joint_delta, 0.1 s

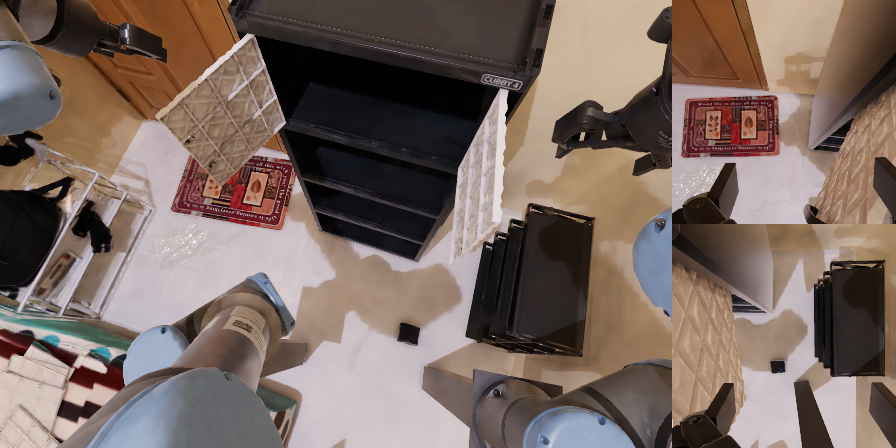R joints -59 -63 -112 -87 84 38, 367 -265 1187, 17 -2 -98, -14 -99 0, 88. L joints -48 -68 -114 -65 71 38, 458 420 1205, 48 0 -88, -1 -100 0, 88. Camera 87 -5 1618, 31 14 -94, 18 -98 -8

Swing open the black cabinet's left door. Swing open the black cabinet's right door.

R529472461536517548500 L491443472586504491500
